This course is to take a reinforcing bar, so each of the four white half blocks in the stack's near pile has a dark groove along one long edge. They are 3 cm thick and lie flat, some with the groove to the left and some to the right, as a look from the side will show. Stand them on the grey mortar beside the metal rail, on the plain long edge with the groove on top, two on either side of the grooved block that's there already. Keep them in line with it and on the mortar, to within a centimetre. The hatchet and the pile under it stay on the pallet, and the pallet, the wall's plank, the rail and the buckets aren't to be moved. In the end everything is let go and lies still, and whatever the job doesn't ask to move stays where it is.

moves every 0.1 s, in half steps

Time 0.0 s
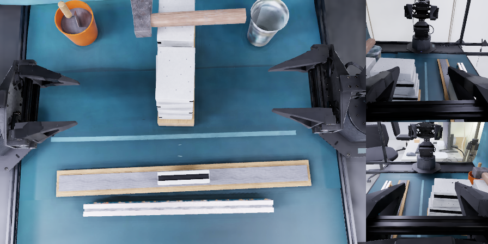C579 R539637296400500497497498600068 L455637291600501503503497400067

R496504502510502501495 L504506504500498502500
R494510506522502499495 L510510508500498506500
R483522511530504500493 L521526519501496510491
R477532517538504500495 L531538528503496510491
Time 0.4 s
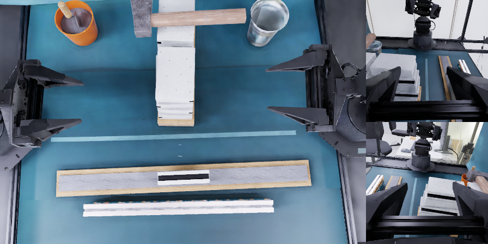C579 R537639297400500498498483599061 L457640293600505504504495400062

R471542523540504500493 L536542536505496510490
R471546527542504500495 L538550538507498510495
R473548527542504500500 L538554538507500512500
R473548525542502500500 L538554538505500510500
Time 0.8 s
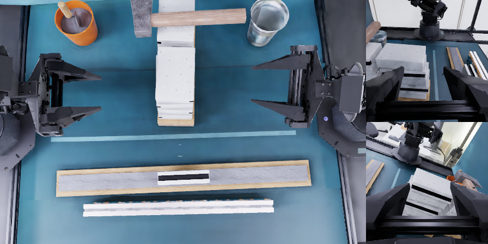C579 R532647302400501501500457590055 L463649300599512506507497400055

R475548525542502500500 L538552538503500510500
R475548527540502500500 L538548538502502508500
R473548525540502500500 L540540538502502508500
R473546525540502500500 L542534536502502508500
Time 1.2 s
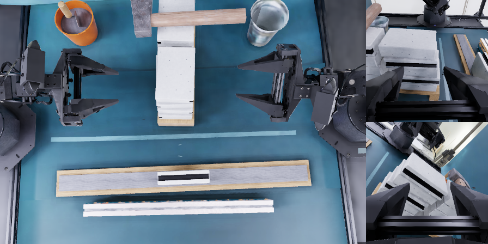C579 R527657306400503502500433575055 L469660306598520505506498400055

R471542523540502500500 L544528532504504506500
R469534524538502502500 L545524528504504506500
R465524522538502504500 L543516526504504506500
R465516518538502504500 L541508520504506504500
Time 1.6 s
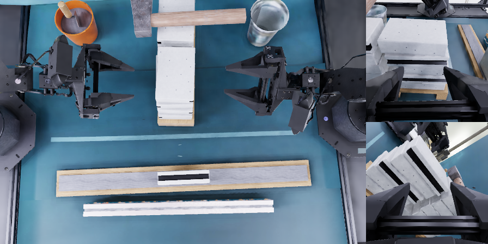C579 R522665310400504503498416554055 L475667310596527503503499400055

R475504511524500505500 L527498515
R475500511524500505500 L523494513502502502500
R475500511528500503500 L523492511502504502500
R478498507524500503500 L522492509
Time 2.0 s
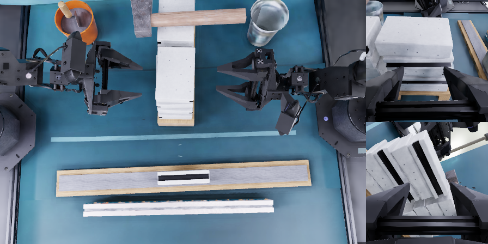C579 R518668311400504503497408539055 L479669312595530500501499400055

R482494507522500503500 L519490511504502502500
R482494505524500505500 L518490509504504502500
R482494505526502505500 L518490509502504502500
R482492505532500504500 L514488509502504502500
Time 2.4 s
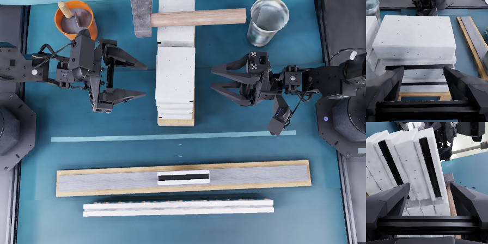C579 R515670312400504503497403522055 L481670312594534497498498400055

R482490503536500504500 L512486507504504502500
R486490501534498504500 L508488506
R490488501530498506500 L508484506
R494486502518500505500 L506484506
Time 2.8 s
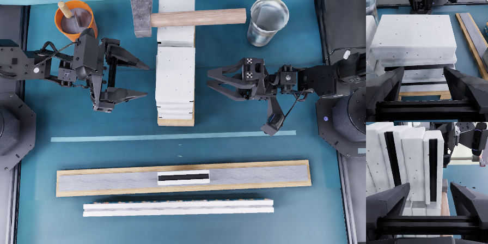C579 R513670312400503502497400501055 L482670312593536496496499400055

R496486502506500504500 L506484506
R498486504 L506482506
R496486502 L504486504
R496488504 L502488504
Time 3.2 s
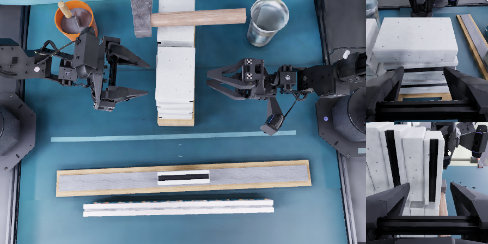C579 R513670312400503502497400499055 L482669313594535497496500400055

R498486502 L502490502
R498488502 L500494502
R500488502
R500490502
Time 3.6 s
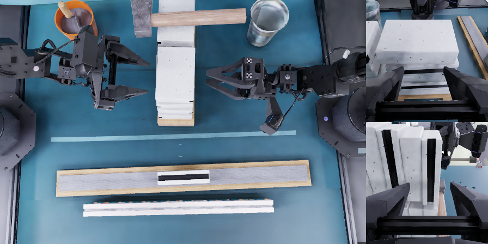C579 R513669312400502502498400500055 L483668313594535497497500400055

R500494500
hold
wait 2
R490500501 L514500499
R478498505 L528502499
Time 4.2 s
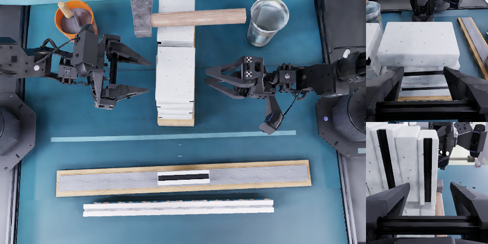C579 R512668313400501503499400500055 L484668314594534498497500400055

R472502507500500500500 L544504496
R470508506 L556508493
R480512503 L553506491
R490512499 L542506492
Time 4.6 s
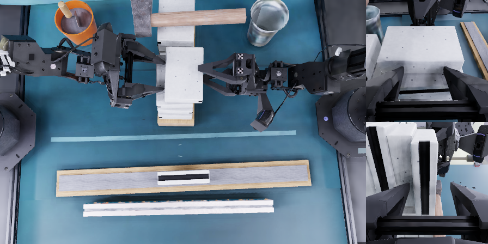C579 R508667314400500503500400499055 L492668314594534498498500400055

R496510498500500498463 L526506491
R498510496500500498463 L514508491
R498510496500500498477 L506506492
R498506494502500500489 L500506492
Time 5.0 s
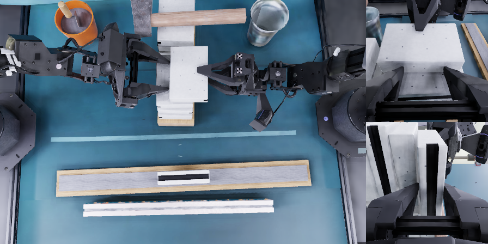C579 R508668315400500504500400500030 L494668315594534498498500400055

R498506494500500498489 L494506492
R498506496500498498489 L490504492
R500496494 L482506491
R502486494 L476506493
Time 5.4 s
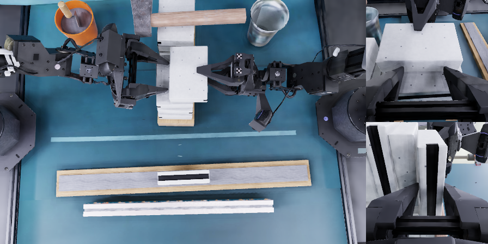C579 R507668315400501504499400500030 L493668314594534497497500400055

R506478496 L476506495
R508476496 L480506497
R508474496 L484508495
R508476498 L486508495
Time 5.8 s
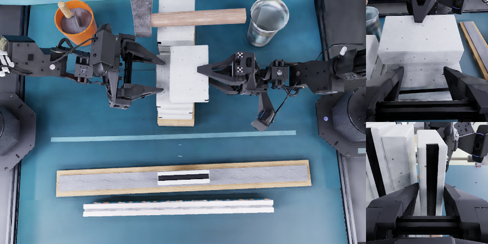C579 R508665314400502503498400500030 L491668314594534497497501400055

R508476500 L486508495
R508476500 L486508497
R508482500 L488506497
R506488500 L490508497
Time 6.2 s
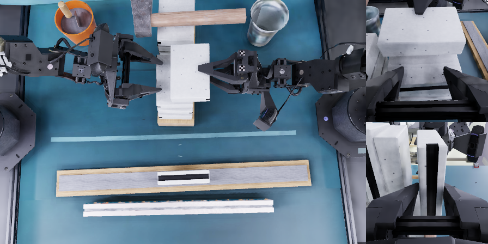C579 R508663314400502503498400500030 L490668314594534497497501400055

R506492502 L492508496
R506492502 L492508496
R506492502 L494506496
R506494502 L492508496
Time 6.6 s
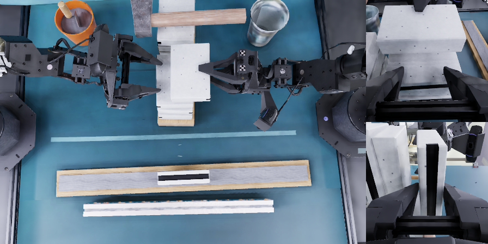C579 R508662314400501503499400500030 L489668314594534497497501400055

R504496500 L494506496
R504498502
R504498502
hold
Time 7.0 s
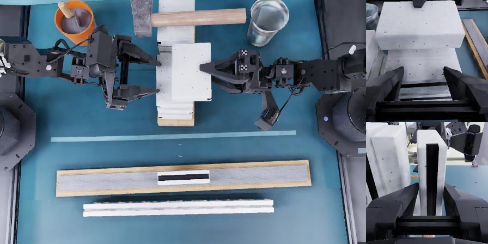C579 R509662314400501503499400500030 L489668314594534497497500400055

hold
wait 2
R504498496492500492490
R508494494487498483490
R519490481481498473490
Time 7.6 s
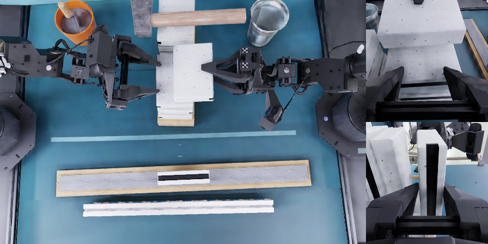C579 R510661313400507502493400506030 L489669314594534497497500400055

R527484473478498467490
R534482462478500463490 L496500500510504497500
R534482454480502461490 L494500500520506495500
R533484448482506461490 L488496497530510494500
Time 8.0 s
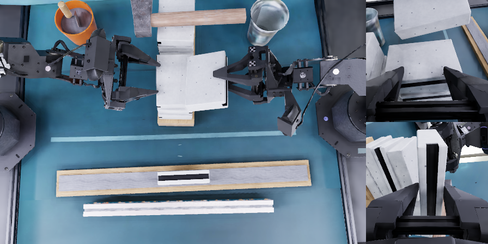C579 R517659307405530502471407523030 L488669313594533497493509401055

R531482445486508463490 L482492499536510492500
R531490445486512463490 L478488495541510490500
R529498445486514463490 L476486493541508490500
R525506445488516465490 L475488489539508490500
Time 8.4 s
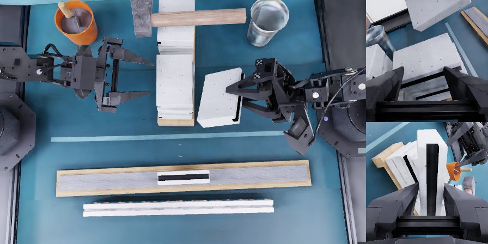C579 R524660299415552505454420537030 L484667312596528499488535407055

R523508445492518466490 L475490487539508490500
R521512445492520468490 L477500485539510490500
R519518445492522468490 L477508487539508490500
R517524447492524468490 L480520493539508490500
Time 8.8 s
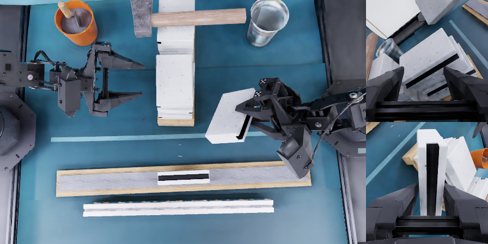C579 R530664290428568511445434551030 L479666311598522500487560421055

R515526449492526468490 L486526497539508488500
R513530449492526468490 L492532502537506490500
R513532447492526470490 L495534510537504490500
R511536448492528470490 L499532512537502490500
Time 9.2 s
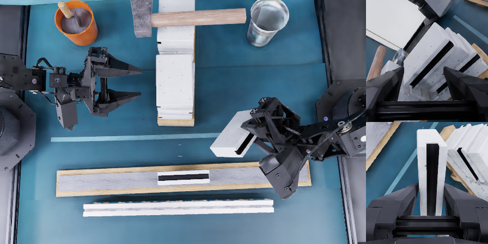C579 R534671282445582517445449566030 L478670311599514500489580441055

R509534448491530472490 L499530512537502490500
R507536450491530474490 L502528508538502492500
R504536452489530473490 L502526508538502492500
R502534454489530473490 L504522506538500492500
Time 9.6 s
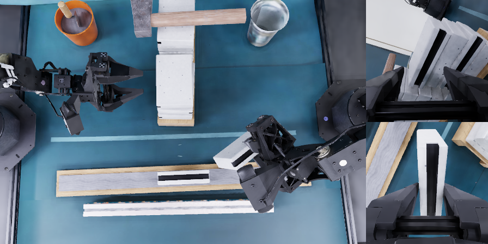C579 R537678274464591519453464581030 L479673312600507501493593465055

R498532456489530475490 L504520506536500492500
R498530458489530477490 L504516504538500492500
R496530458489532477490 L504514502538500492500
R494530464487532477490 L504510504534500494500
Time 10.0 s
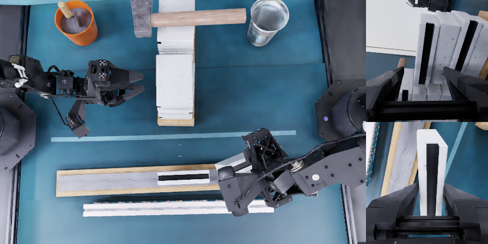C579 R538684267481597517468477592030 L479675312600502502498599490055

R490528465487532479490 L504508502530500494500
R487526473487534479490 L506504502516500495500
R487522479489532481490 L504502504506500498500
R489516487493522488490 L504502502
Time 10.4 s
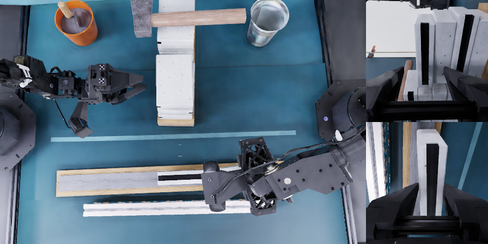C579 R537689263495599511486488598030 L479676312600499502501600500055

R487512489494516492490 L504502504
R486510491494512494490
R486510493496510492490 L502502502
R486508495496510494490
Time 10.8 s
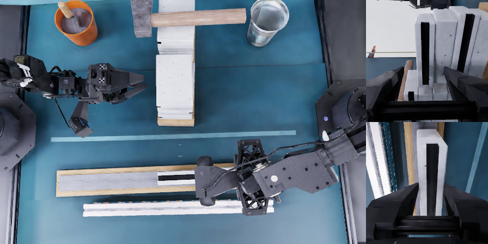C579 R536692262500600508495492600030 L479675312600499502501600500055

R486510495498506496490
R486510495
R486506495
R488500495
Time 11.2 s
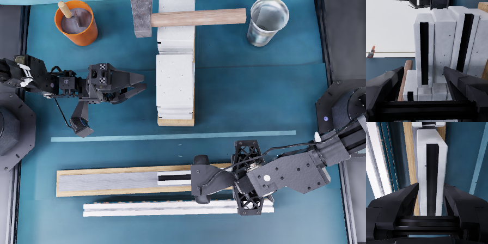C579 R535694261502600507497493600030 L480676313600499501501600500055

R490498497
R492498498
R492496500
R492496498
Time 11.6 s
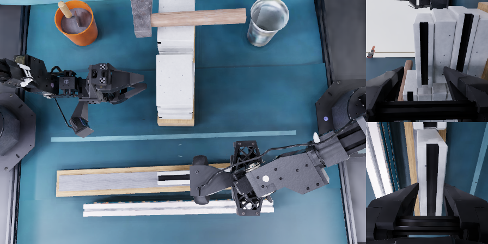C579 R535694261502600507497493600030 L480676313600500501500600500055

R496498500
hold
hold
hold
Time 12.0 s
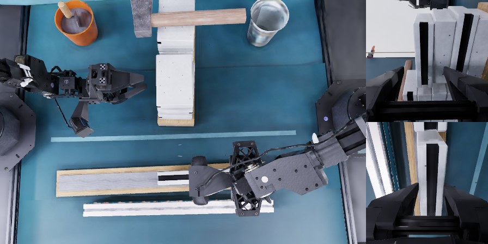C579 R534694261502600507497493600030 L480676313600500501500600500055

R500500500500498500525
R500500500500498500525
R500500500500500500518
hold
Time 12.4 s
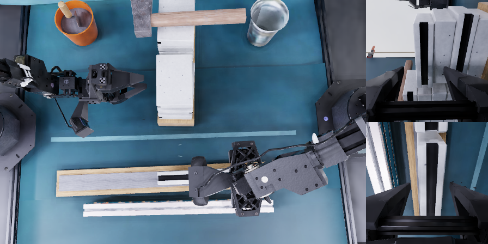C579 R534694261502600507496493600054 L480676313600500501500600500055

hold
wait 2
R500492500
R500486500
R500472500
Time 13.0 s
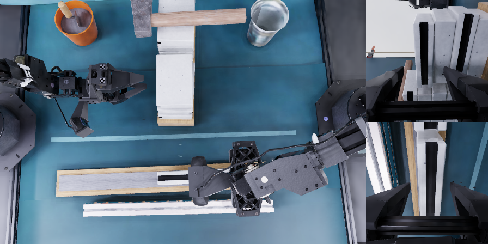C579 R534693261503600508496492600054 L480676313600500501500600500055

R498460498
R493444514497504512500
R488436529497508524500
R483444555498510534500
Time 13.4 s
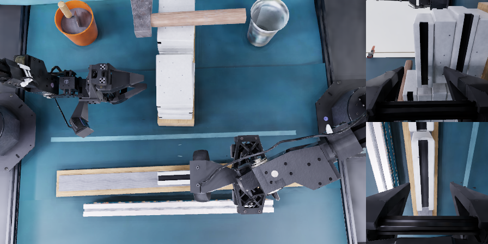C579 R532684264494600507499493600054 L480676313600500501500600500055

R484464573498512536500
R489482562499510526500
R489490564501508526500
R486494569500508530500
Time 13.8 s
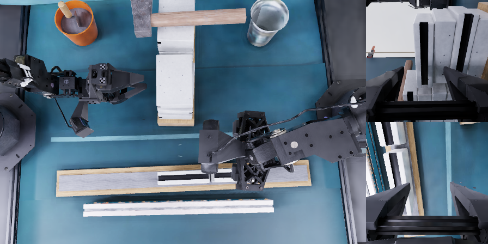C579 R529680275476597507505494600054 L480676313600500501500600500055

R489496558501506526500
R487498565501506528500
R484502569502506532500
R487502557503504528500
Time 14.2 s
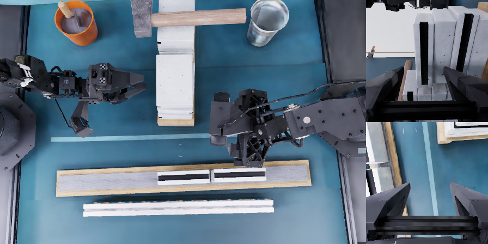C579 R525679286459591509510495599054 L480676313600500501500600500055

R485502561503502528500
R481502567500500532500
R483502559501500526500
R481502559502500530500
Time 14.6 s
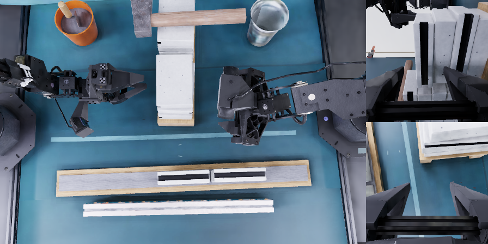C579 R521678297444582510512496599054 L480676313600500501500600500055

R479504555502498534500
R484502539501498526500
R484502539501498526500
R482504531501494528500
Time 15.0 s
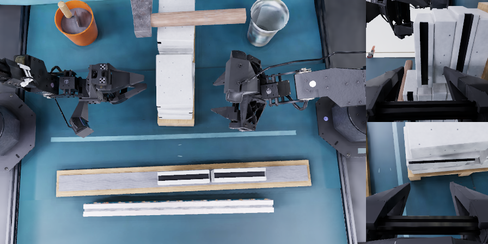C579 R517677305430570509510497599054 L480676313600500502500600500055

R484504529501494526500
R487508525499496524500
R487512519499496522500
R487512515499494520500
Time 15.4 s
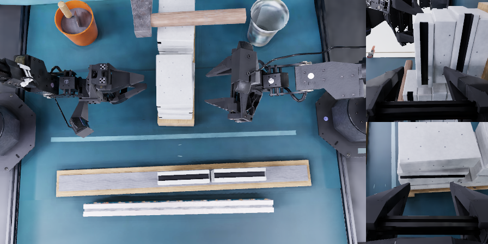C579 R513676309418557508508497600054 L480676313600500502500600500055

R493512512499494514500
R494512506499492516500
R494512504497492520500
R494512506497492524500
